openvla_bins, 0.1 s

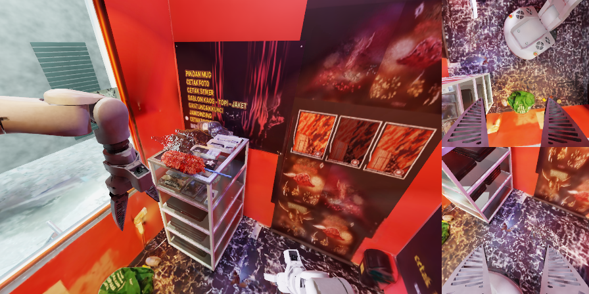R 254 551 758, -1 52 85, 100 2 0, 119. L -259 209 572, 0 87 50, -56 41 -71, 119. Base. Camera 644, 0 -87 -50

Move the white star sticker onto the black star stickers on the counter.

128 128 128 128 128 128 253 128 128 128 128 128 128 253 131 126 128
